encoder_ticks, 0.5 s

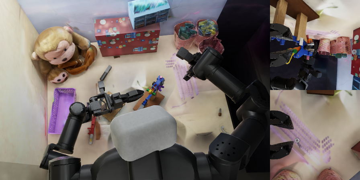R joints -57 -48 65 -88 -26 66 36, 516 -321 79, 20 8 -98, 76 -65 10, 35. L joints -15 25 -24 -79 108 57 -4, 405 -42 150, 25 -96 -16, 10 -13 99, 26. Camera 6 15 1266, 35 -2 -93, -10 -99 -2
1402,1499,2792,1049,1757,2799,2460,35,1879,2330,1776,1151,3280,2702,2003,26

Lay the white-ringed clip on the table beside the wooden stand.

1400,1528,2808,1086,1781,2807,2435,36,1879,2330,1776,1151,3280,2702,2003,27
